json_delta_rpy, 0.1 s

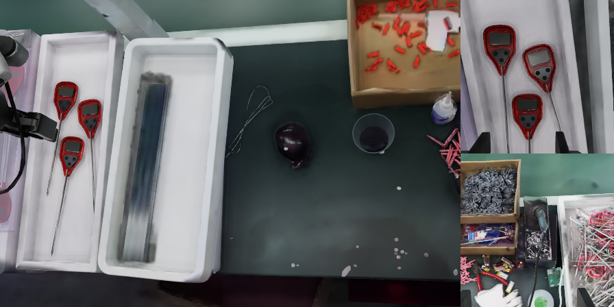R 353 -369 404, 49 0 -87, -3 -100 -2, 89. L 463 567 210, 1 -2 -100, -16 -99 2, 59. Camera 261 51 985, 20 25 -95, 4 -97 -25

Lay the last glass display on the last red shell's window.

{"left": {"position": {"x": -1.1, "y": 0.7, "z": 4.7}, "rotation": {"roll": -0.1, "pitch": 0.1, "yaw": 0.0}, "grip": 0.67}}
